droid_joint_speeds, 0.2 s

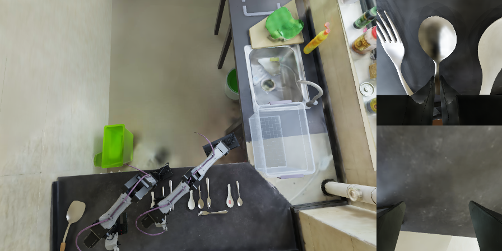R joints -67 88 76 -69 -14 -54, 125 -480 133, 28 -3 -96, -19 -98 -2, 86. L joints -71 156 153 -87 -2 -51, 139 -234 18, 2 2 -100, -33 -94 -3, 6. Camera -5 -1 1348, -16 7 -99, 41 91 0

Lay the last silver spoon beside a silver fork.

[0.00, 0.00, 0.00, 0.00, 0.00, 0.00, 0.00, -0.01, 0.05, 0.10, -0.07, -0.01, 0.00, 1.00]
